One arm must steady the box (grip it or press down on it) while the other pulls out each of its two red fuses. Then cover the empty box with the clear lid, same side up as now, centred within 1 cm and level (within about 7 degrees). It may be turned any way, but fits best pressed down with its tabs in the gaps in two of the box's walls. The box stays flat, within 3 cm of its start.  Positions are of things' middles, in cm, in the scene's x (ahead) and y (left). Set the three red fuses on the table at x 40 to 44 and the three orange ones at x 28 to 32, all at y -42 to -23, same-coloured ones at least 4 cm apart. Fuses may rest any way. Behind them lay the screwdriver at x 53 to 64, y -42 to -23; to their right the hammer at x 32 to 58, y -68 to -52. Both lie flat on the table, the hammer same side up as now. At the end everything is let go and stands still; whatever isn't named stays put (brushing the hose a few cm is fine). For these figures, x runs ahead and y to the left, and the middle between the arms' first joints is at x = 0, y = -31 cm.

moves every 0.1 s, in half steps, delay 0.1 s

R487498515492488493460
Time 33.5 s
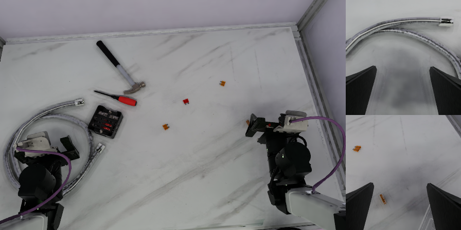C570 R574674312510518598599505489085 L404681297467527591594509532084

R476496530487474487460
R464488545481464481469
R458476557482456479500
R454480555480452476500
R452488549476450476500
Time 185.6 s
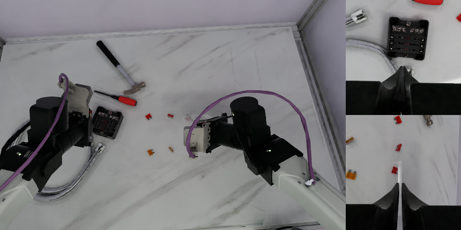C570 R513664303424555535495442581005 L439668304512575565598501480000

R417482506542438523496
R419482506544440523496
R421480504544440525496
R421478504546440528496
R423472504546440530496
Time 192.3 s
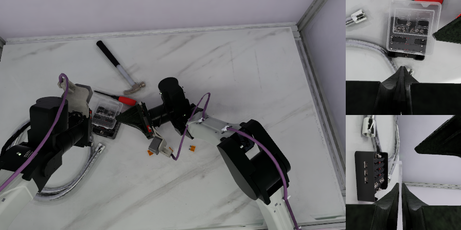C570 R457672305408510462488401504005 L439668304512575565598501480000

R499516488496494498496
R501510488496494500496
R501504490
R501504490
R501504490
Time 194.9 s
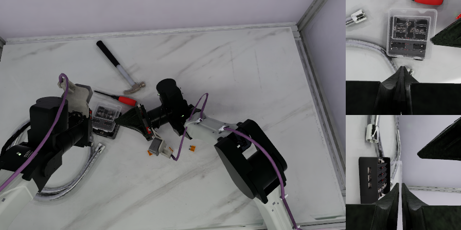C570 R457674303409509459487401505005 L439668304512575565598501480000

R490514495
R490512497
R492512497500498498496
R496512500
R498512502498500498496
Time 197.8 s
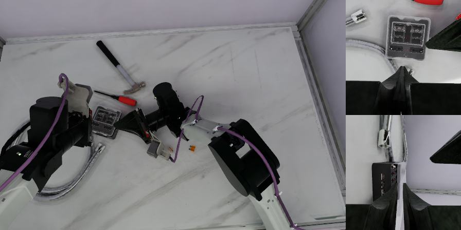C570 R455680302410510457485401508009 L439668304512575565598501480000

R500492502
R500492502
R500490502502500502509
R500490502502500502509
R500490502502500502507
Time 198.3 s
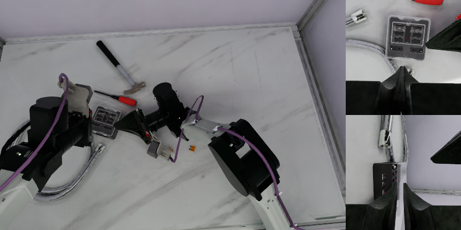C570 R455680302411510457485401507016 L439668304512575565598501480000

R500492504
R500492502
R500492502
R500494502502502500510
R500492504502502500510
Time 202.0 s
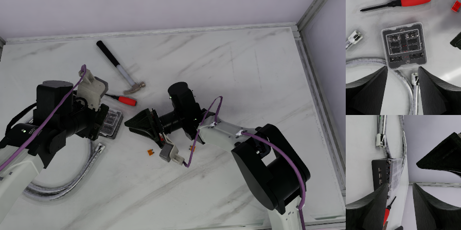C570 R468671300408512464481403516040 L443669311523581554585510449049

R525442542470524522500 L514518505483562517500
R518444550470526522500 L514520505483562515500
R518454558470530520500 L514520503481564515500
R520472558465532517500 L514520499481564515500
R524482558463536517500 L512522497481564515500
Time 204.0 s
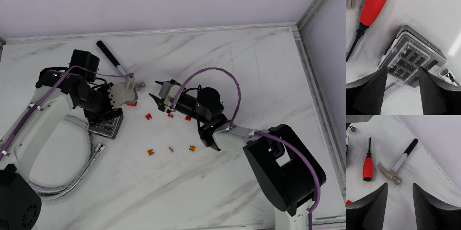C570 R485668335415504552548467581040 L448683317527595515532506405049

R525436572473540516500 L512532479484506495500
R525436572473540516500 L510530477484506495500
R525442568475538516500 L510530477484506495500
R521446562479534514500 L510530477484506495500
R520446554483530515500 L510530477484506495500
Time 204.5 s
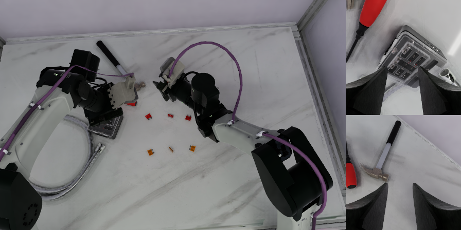C570 R488667344429517568567488573040 L448683317527595514532505405049

R515444543495520514500 L510530477484506495500
R511440539499516512500 L510528477486504495500
R509434539503514512500 L508524479488504495500
R507428543503514512500 L507518481490502495500
R505424544505516514500 L507518481490502495500
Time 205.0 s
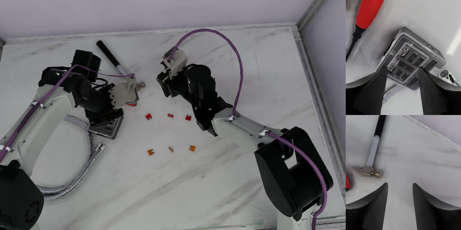C570 R491669347437526573576498565040 L449684317528595512530503405049

R507428545503516514500 L506518480488502497500
R505432538507512513500 L506518480488502497500
R503436534511508511500 L507518481490502497500
R500438530515504511500 L506518480490502497500
R498436528517502511500 L506518480490502495500
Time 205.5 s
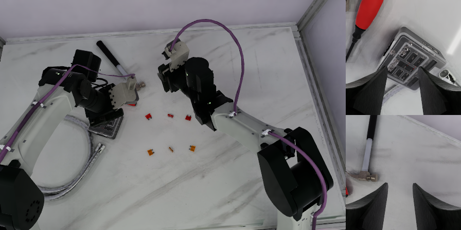C570 R493668349443531576580503560040 L449685317528595512530503405049

R496432530519500511500 L506518480490502495500
R494432530519500511500 L506518480490502495500
R494430530521498512500 L507518481490500497500
R494430530521498512500 L507518481490500497500
R494430530521498512500 L506518480490500497500
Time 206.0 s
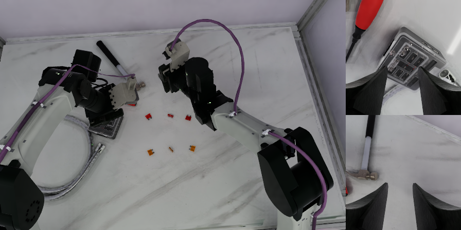C570 R493669349443532576581504559040 L449685317528595512530503405049

R494430530521498512500 L506518480490500497500
R492430527521498512500 L506518480490500497500
R492430527521498512500 L506518480490500497500
R492430527521498512500 L506518480490500497500
R492430527521498512500 L506518480490500497500
R492430527521498510500 L506518480490500497500
R492434525521498510500 L503518482490500497500
R493444519519498509500 L503518482490500497500
R493458514515498507500 L503518482490500497500
R493460512515498507500 L503518482490500497500
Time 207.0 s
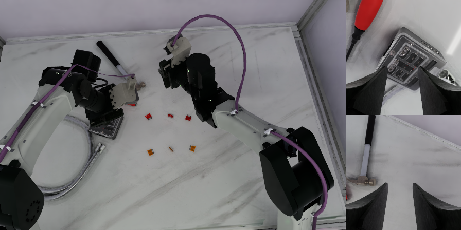C570 R493665352443528577581504558040 L449685316529595512530503405049

R493460512516498505500 L503518482492500499500
R493460512516498505500 L503518482492500499500
R493462512514498505500 L503518482492500499500
R493462512514496505500 L503518482490500499500
R493462512514496505500 L503516482492500499500
R493462512514496505500 L503518482490500499500
R493462512514498505500 L503518482492500499500
R493462512514498505500 L503516482492500499500
R493464510514498505500 L503518482492500499500
R495468508512498505500 L503518482490500499500
R495470508512498505500 L503518482490500499500
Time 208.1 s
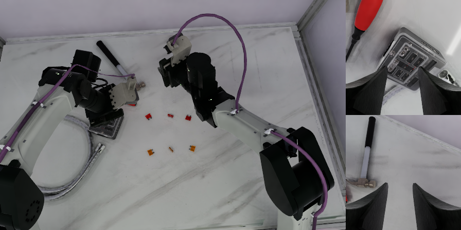C570 R493664352443527578581503558040 L449685316529595512530502405049

R495470508512498505500 L503518482492500499500
R495472508512498505500 L503516484492500499500
R495472508512498505500 L503518484492500499500
R495474508510498505500 L503518482492500499500
R496474506510498503500 L503518482490500499500
R496476506510498503500 L503518482490500499500
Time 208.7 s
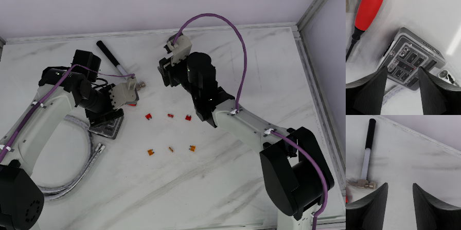C570 R493663352443526578581503558040 L449685316529595512530502405049

R496476506510498503500 L503518482490500499500
R496476506510498503500 L503516484492500499500
R496476506510498503500 L503516484492500499500
R496476506510498503500 L503516484492500499500
R496476506510498503500 L503516484492500499500
R496476506510498503500 L503516484492500499500
R496478506510498503500 L503516482492500499500
R496480504508498503500 L503516482492500499500
R498486502 L503518482490500499500
R498490502 L503486484500500498500
R498492500 L503456486508500495500
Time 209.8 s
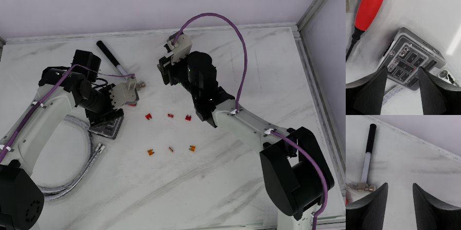C570 R492661353442523579581503559040 L449685316529595512530502405049

R498492500 L505426488517500493500
R498494500 L504396494525500492500
R498494500 L498382500531486490500
R498494500 L494370506539472489500
R498494500 L488382505539456485500
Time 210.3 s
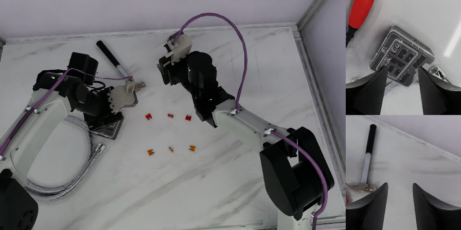C570 R492661353442523579581502559040 L450679311533593514532503405049

R498494500 L487400511539448483500
R498494500 L485420517537442483500
R498494500 L482430521535438483500
R500494500 L478432526535436485500
R500494500 L472430530537434485500
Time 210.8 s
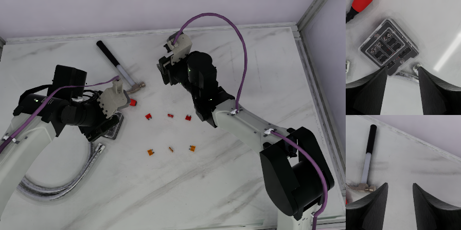C570 R492661353442522578581502559040 L449675306535589528556504417049

R500496500 L470428532537432487500
L466430531537430487500
R500496500 L463428533539430487500
L463430533539430487500
L463430533539432487500
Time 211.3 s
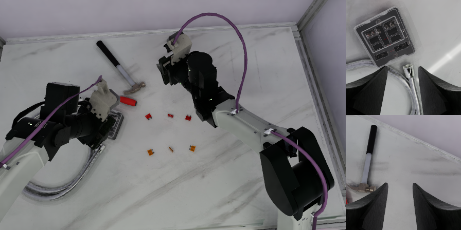C570 R492661353442522578580502559040 L446675302529586542580502440049

L465428535539434487500
L469428538537442491500
L471428538537444491500
L471428536537444491500
L471430532535448491500
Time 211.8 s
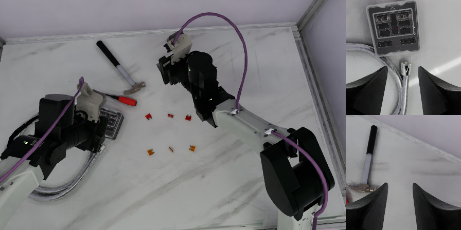C570 R492660353442522578580502559040 L442675300520583553593500464049

L477428534535460495500
L481426541534472497500
L483430543532478500500
L483432539530482502500
L483432537530484502500
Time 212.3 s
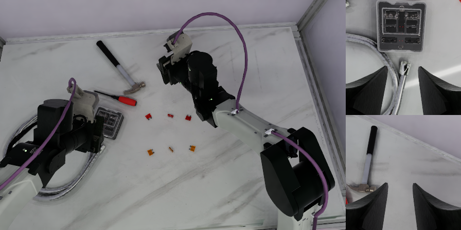C570 R492660353442522578580502559040 L441675300516581556597498475049

L483432537530486502500
L483432537530486502500
L483432537530486502500
L483432537530486502500
L483432537530486502500
L483432537530486502500
L485436535528488502500
L488450527522490502500
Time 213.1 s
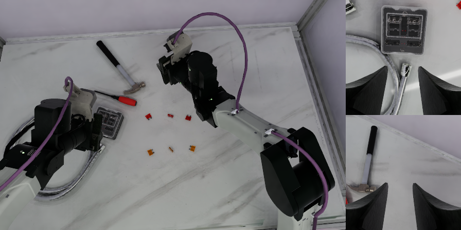C570 R492660353442522578580502559040 L440670302514577563598500478049

L491472519512494501500
L493486514506496502500
L495490510
L497490510
L497490510
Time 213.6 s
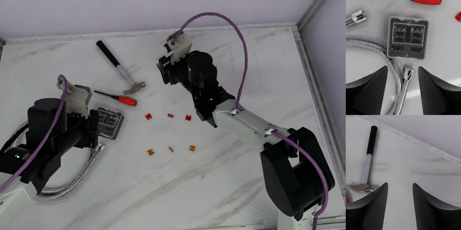C570 R492660353442522578580502559040 L439667303513574566598501480049

L497490510
L497490510
L497490510
L497490510
L497490510
L499490508
L499490508
L502492506
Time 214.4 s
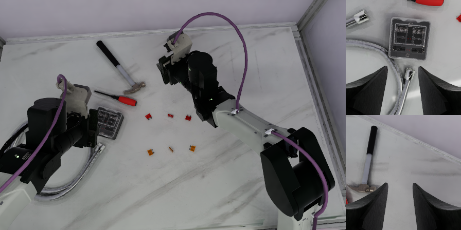C570 R492660353442522578580502559040 L439667304512574566598502481049

L500494504
L502496504
L500496504
L502496504
L502496504
L502496504
L502496504
L502496504
L502496504
L500496504
R473504506 L470494498504492498500
R443508510498498498500 L443492490506484498500
R423514514 L419490482506480498500
R407548509490498493500 L406496471506476498500
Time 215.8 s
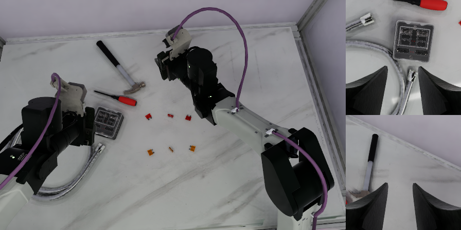C570 R487651356440514579580501560040 L433664304508571570599502487049

R404590501483498489500 L406504467504476500500
R412608501477500486500 L412512465502478500500
R417602506479502486500 L412514467502480500500
R419590508481504489500 L412512467502482500500
R419582508483504489500 L414512467504484500500
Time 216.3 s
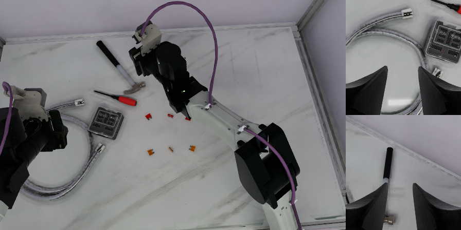C570 R469654358438515577578500563040 L412662300493568573600502507049

R429596505481502487500 L448512476502494500500
R442610500479502484500 L481514483
R458622497477504484500 L505516490498508500500
R474618496477504484500 L511520491496510500500
R486610493477504484500 L509520489496508500500
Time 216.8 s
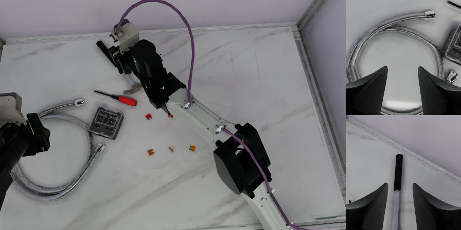C570 R457659361438518576577500563040 L405661298488565575599502514049

R495602492481504487500 L509520489496508500500
R497594492483504489500 L509520489494508500500
R497592490483502489500 L509520489494508500500
R495596490483502489500 L509520489494508500500
R497594490483502489500 L509520489494508500500
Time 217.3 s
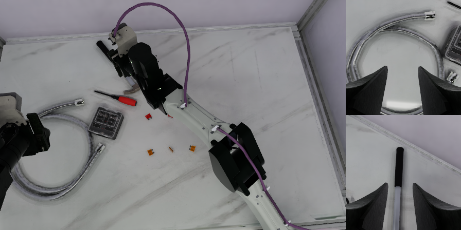C570 R456664361439522576578500563040 L405661298488565575599502514049

R495592490485502489500 L509520489494508500500
R497588490485502491500 L509520489494508500500
R497580490487502491500 L507518490496506498500
R497574490487502491500 L504510494
R497572490487502491500 L502506496
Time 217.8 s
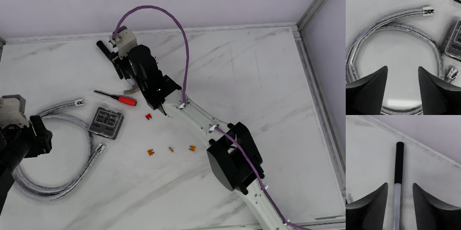C570 R456667361439524576578500563040 L406663297491567574599502510049

R497572490487502491500
R497572490487502491500 L498502498
R497572490487502491500
R497572490487502491500 L498502498
R497568488488502493500 L498502498
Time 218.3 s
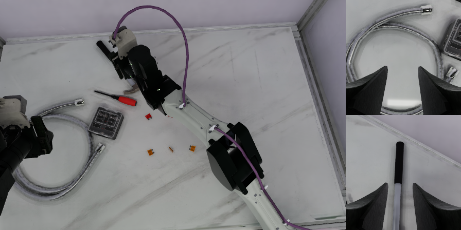C570 R456669361439525575578500563040 L406663297492567574600501510049

R497554490490502493500 L496502498
R497544490492502495500 L496502498
R497542492492502495500 L496502498
R497542492492500495500 L496502498
R499542492492500495500 L496502498
R499542492492500495500
R497542492492500495500
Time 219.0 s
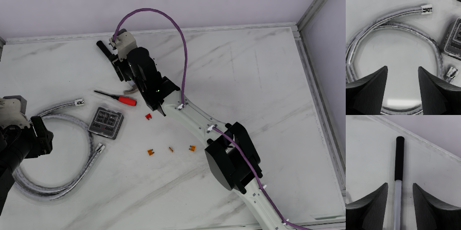C570 R456670360440526575578501562040 L406663297492567574600501510049

R497542492492500495500
R497542492492500495500
R497542492492500495500
R497542492492500495500
R499540492492500495500
R499530492494500496500
R498516494
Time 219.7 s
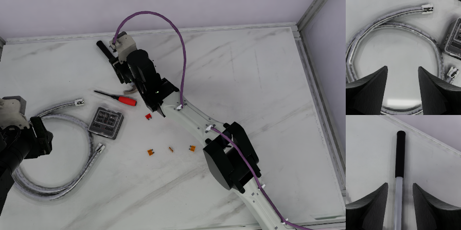C570 R456675360440530574578501562040 L406663297492567574599501510049

hold
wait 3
R504518496498502498500
R505534492496504498500
R507536492496504498500
R505544490494502496500
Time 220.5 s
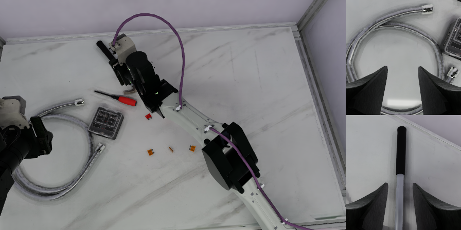C570 R456678359441532575579501562040 L406663297492567574599501510049

R505540492
R504538494498502498500
R504536494
R502534496498502498500
R502530498
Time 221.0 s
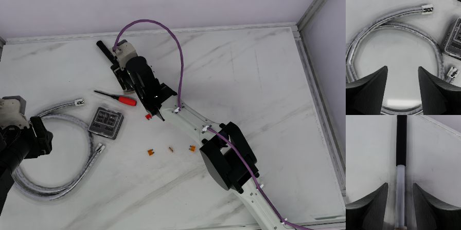C570 R457683357443535574579501561040 L406663297492567574599501510049

R502530498
R502528500498500500500
R502524500
R502520500
R502512500
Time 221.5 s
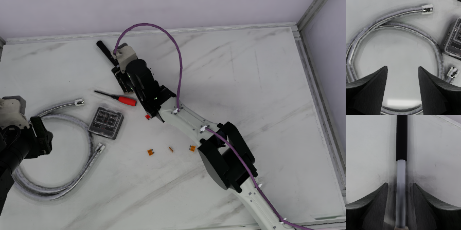C570 R457687357443537574579501561040 L406663297492567574599501510049

R502506500
R500504500
R502504500
R502504500
R502504500
R502504500
R502504500
R502504500
hold
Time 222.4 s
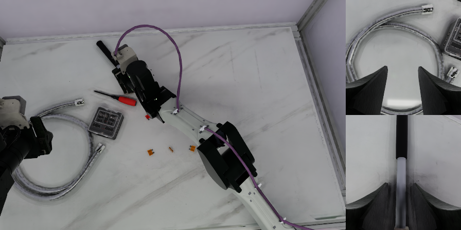C570 R457688357443537574579501561040 L406663297492567574599501510049

R500496502
hold
R500496502
hold
hold
R500498502500500500460
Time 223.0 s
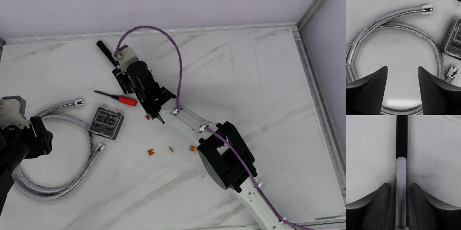C570 R457688357443536574579501561040 L406663297492567574599501510049

R500498502500500500460
R500498502500500500474
R500498500500500500488
R500498500500500500488
R500498500500500500488
R496482504504500502490
R493464508508500507490
R493466508508500507490
R493466508508500507490
R493466508508500507490
R493466508508500507490
R491466507508500507490
R493466508508500507490
R489418513515500513490
R485370517525500520490
R485322519532500527490
R485324519530500526490
